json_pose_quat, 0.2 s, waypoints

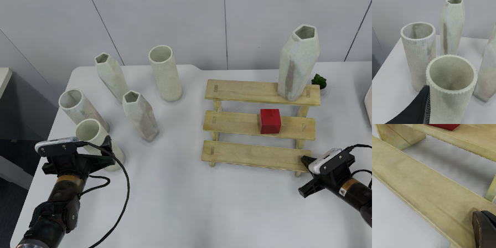R 344 -190 65, 71 51 -49, 60 -80 2, 0. L 307 361 235, 89 15 -42, 17 -99 0, 99. Camera 5 -2 862, 49 17 -86, 8 -99 -14
{"right": {"position": [0.344, -0.190, 0.065], "rotation": [0.152, -0.817, -0.276, -0.483], "gripper": 0.000}, "left": {"position": [0.307, 0.361, 0.235], "rotation": [0.045, -0.841, -0.074, -0.535], "gripper": 0.099}}

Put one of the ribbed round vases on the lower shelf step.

{"right": {"position": [0.331, -0.199, 0.040], "rotation": [0.145, -0.844, -0.272, -0.439]}, "left": {"position": [0.305, 0.370, 0.229], "rotation": [0.053, -0.842, -0.086, -0.530]}}
